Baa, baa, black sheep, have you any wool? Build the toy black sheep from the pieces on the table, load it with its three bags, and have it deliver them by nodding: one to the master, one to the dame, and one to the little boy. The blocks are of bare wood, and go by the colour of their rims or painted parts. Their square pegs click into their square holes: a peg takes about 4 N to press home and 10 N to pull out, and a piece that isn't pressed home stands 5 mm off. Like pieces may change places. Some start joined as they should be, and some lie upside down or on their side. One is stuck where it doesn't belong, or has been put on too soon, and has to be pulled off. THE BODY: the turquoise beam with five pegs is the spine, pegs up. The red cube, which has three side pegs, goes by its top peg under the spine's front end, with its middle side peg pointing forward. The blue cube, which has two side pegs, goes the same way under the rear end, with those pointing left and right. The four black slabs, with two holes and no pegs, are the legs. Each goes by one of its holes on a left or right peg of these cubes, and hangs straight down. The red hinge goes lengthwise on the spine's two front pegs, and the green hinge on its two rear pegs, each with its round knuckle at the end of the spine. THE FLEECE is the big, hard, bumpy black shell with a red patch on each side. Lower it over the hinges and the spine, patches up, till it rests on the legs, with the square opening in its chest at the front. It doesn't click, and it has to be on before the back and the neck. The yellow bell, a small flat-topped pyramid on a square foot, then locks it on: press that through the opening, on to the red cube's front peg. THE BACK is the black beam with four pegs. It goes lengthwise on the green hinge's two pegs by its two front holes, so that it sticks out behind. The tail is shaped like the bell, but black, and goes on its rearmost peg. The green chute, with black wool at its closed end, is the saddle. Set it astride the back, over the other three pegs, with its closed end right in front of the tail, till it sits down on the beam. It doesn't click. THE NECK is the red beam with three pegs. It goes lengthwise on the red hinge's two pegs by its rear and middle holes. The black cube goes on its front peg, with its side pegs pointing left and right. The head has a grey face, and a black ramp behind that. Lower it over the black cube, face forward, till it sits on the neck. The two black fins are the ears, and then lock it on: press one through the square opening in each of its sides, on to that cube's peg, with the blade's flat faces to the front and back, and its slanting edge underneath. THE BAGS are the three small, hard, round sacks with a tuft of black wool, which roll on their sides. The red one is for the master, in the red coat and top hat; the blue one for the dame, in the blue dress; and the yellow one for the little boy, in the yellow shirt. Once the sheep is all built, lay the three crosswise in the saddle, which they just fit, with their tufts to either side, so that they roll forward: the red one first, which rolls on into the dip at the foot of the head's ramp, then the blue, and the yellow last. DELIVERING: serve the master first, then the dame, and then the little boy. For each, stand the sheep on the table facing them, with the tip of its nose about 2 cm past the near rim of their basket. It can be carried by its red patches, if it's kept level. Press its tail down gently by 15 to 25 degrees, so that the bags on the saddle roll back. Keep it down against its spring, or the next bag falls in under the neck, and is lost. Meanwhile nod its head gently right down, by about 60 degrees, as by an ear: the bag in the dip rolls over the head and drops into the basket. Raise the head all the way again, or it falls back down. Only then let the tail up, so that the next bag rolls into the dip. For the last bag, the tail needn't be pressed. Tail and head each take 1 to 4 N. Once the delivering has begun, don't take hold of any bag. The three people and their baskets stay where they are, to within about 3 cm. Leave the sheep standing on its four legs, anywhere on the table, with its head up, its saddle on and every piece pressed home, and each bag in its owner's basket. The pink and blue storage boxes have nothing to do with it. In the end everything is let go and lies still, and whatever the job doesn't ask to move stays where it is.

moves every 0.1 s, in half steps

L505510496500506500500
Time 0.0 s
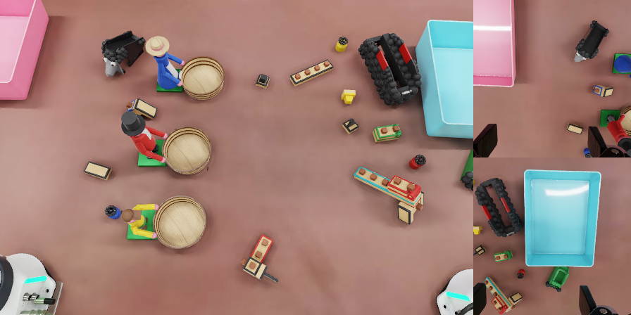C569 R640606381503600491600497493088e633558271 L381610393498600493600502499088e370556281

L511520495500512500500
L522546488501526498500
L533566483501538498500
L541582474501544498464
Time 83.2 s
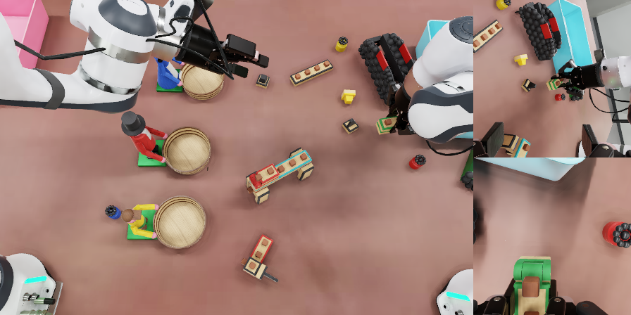C569 R593707351501600499519499402032e624559273 L508658358586551499548417471077e392561283

R421424457501486503490
R416448454498486503490
R410464455498488503490
R408472458497488505490
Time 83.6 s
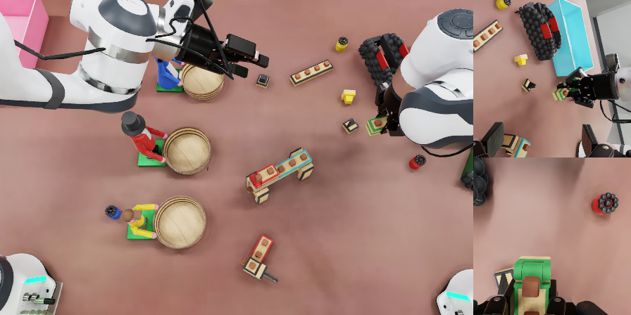C569 R582698345502600500527499404032e622556263 L508658358586551499548417471077e392561283

R406472461497490505490
R403470462498490503490
R401466465498492503490
R397462468499492504490
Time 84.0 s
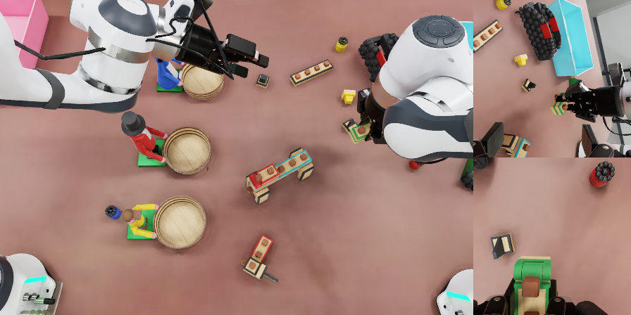C569 R570694339502600500533499406032e621555259 L508658358586551499548417471077e392561283

R396462469497492505490
R394462468497492505490
R394464468497492505490
R392464467497492505490
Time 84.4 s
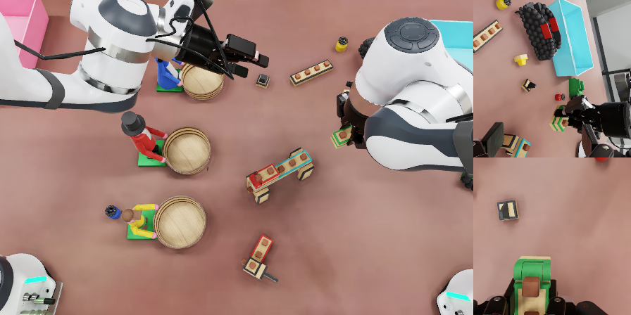C569 R557689334503600501539500408032e619555257 L508658358586551499548417471077e392561283

R392466467496492507490
R392466467494492506490
R391478466494492506490
R391490466494492506490
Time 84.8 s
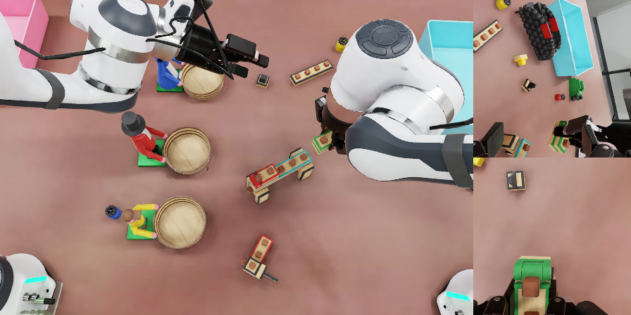C569 R545684328502600502544501410032e618555256 L508658358586551499548417471077e392561283

R396504469494492506490
R413512479492494504490
R438532492493494503490
R456542505493496503490
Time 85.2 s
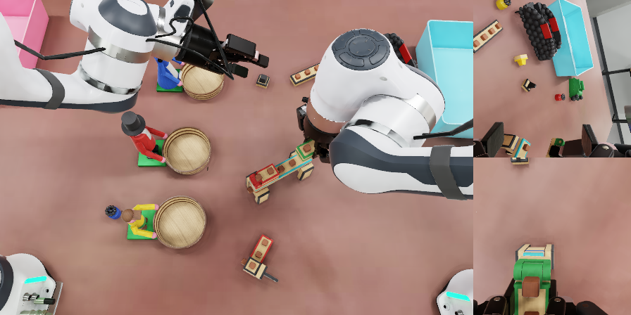C569 R537684324501600501547501412032e616556257 L508658358586551499548417471077e392561283

R467548510494496501490
R468548512
R467542514
R467538514
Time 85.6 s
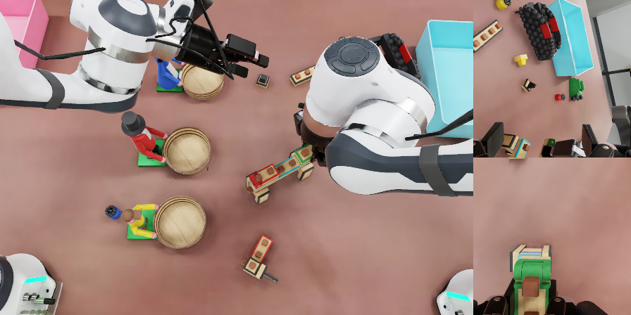C569 R536689323502600500549499413032e614557261 L508658358586551499548417471077e392561283

R468532515
R470530513
R471532515
R471530515
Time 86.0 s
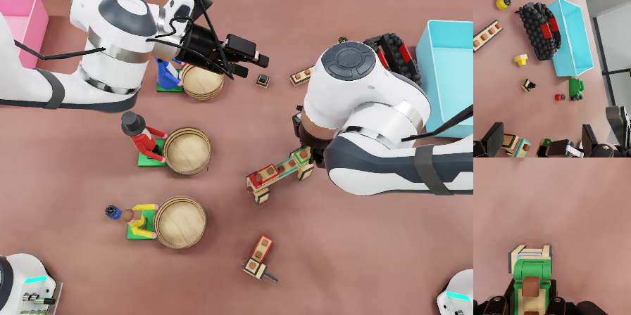C569 R536691323502600500549499413032e614558263 L508658358586551499548417471077e392561283

R471526515
R472522513
R472518513
R472514513
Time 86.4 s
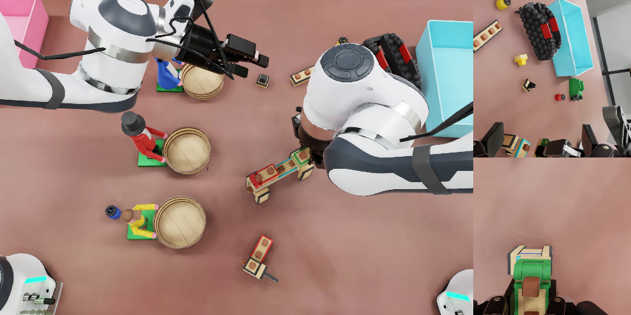C569 R536692323502600500549499413032e613558264 L508658358586551499548417471077e392561283

R472514513
R476514511
R483514508
R489508505
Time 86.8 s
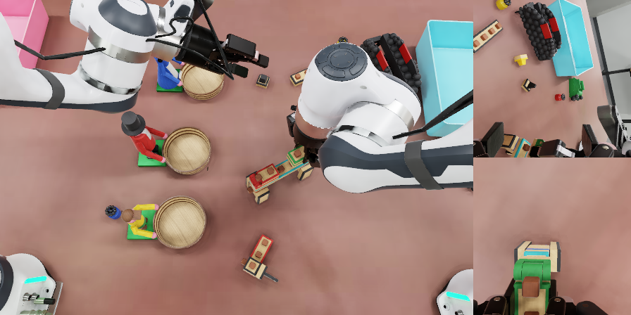C569 R533694325500600499549499413032e612559267 L508658358586551499548417471077e392561283

R496502502
hold
R503494499
R504494498
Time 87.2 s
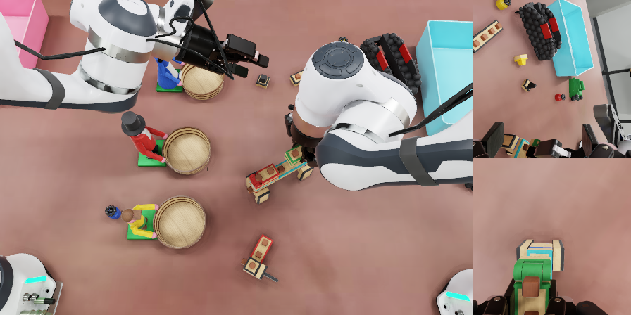C569 R532695325500600499549499413032e611560268 L508658358586551499548417471077e392561283

R505494496
R507494497
R506494499
R506494499
R506494499
R507494497
R507496497
R507498497
R508502496
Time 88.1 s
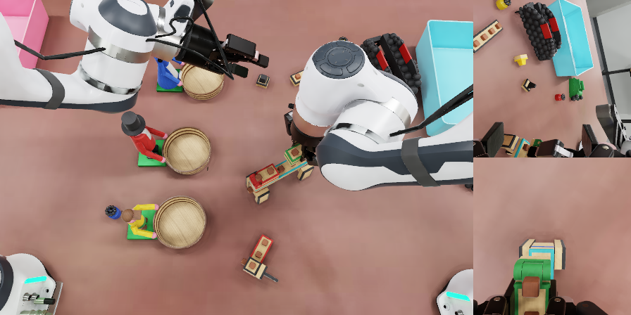C569 R532694326500600499549500413032e611559268 L508658358586551499548417471077e392561283

R506502494
R506502494
R504502498
hold
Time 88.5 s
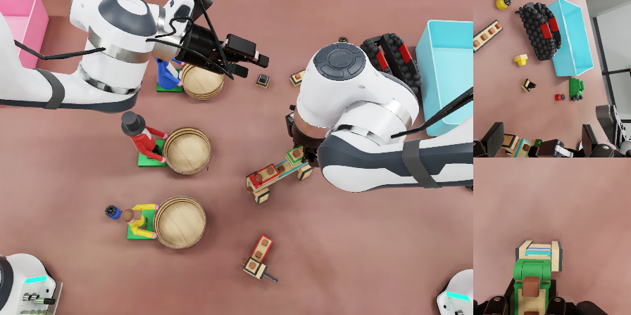C569 R533694325500600499549499413032e612559267 L508658358586551499548417471077e392561283

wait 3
R498504499
R496510499
R496512499
R496516499
R493518500
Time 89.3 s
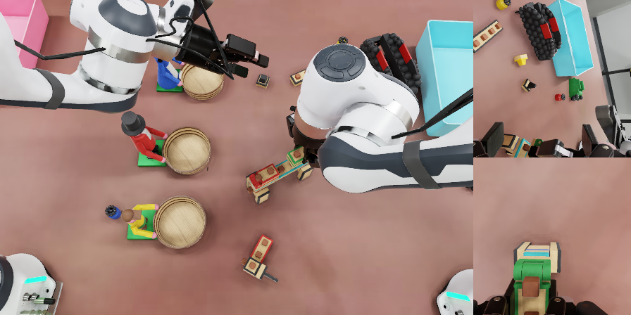C569 R533695325501600499548499412032e612559267 L508658358586551499548417471077e392561283

R493520500
R490520501
R489522502
R486522503
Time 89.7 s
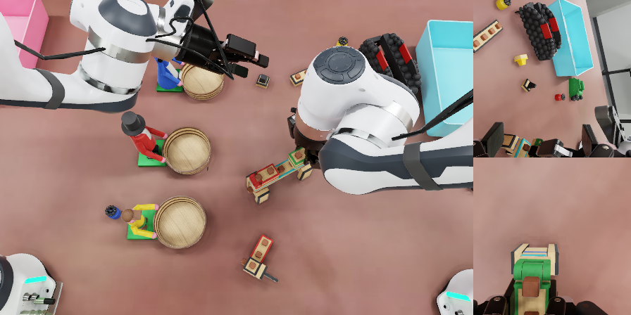C569 R534695324502600500548499412032e612559267 L508658358586551499548417471077e392561283

R486522503
R485522504
R483522503
R483520503
R482520505
R482520505
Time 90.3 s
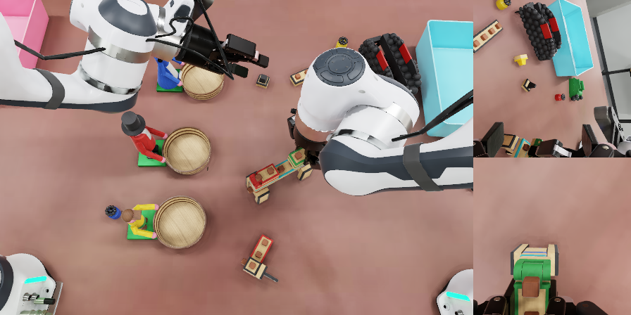C569 R534696324501600500548499412032e611559268 L508658358586551499548417471077e392561283

R485518504
R489514505
R492506504
R494498506
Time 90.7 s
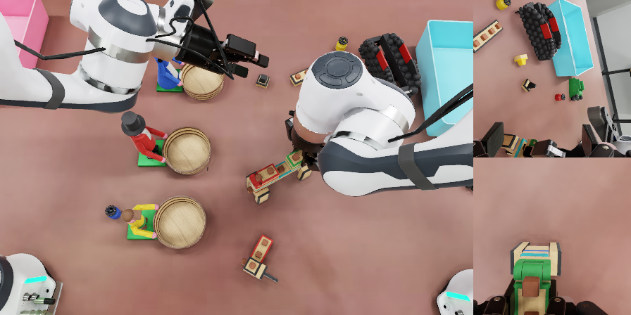C569 R533698324500600499549499413032e611560270 L508658358586551499548417471077e392561283

R495498504
R496498502
hold
hold
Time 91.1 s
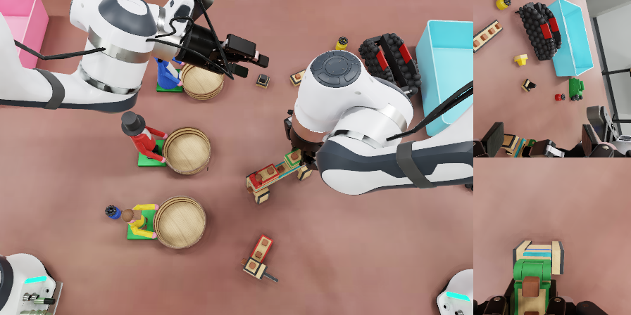C569 R532698325500600499549499413032e610561270 L508658358586551499548417471077e392561283

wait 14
R501500498
hold
hold
R501502498
hold
hold
R503504499
R503504499
R503506499
R503508499
R501510498
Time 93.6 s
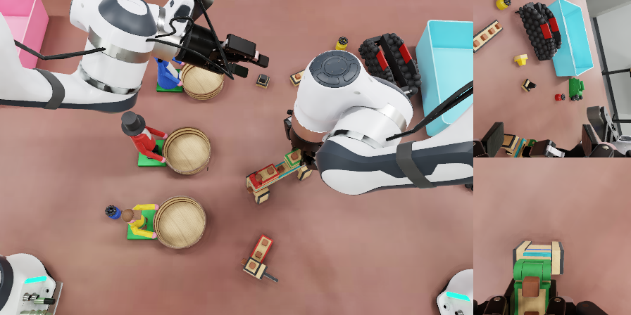C569 R532698325501600499549499413032e610561270 L508658358586551499548417471077e392561283

R501514498
R501516498
R502520497499498502490
R502522497
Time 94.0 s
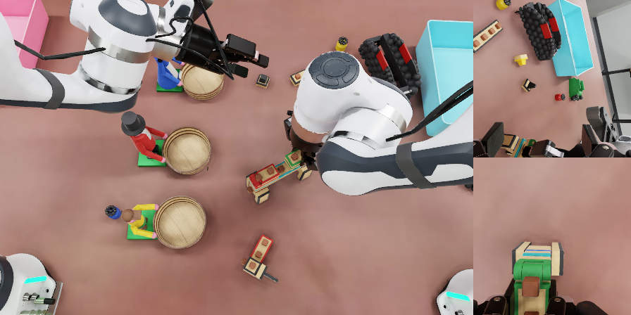C569 R532699325501600499549499413032e610561271 L508658358586551499548417471077e392561283

R502526497497500501490
R502526497
R502528497502504501490
R502528497502504504490
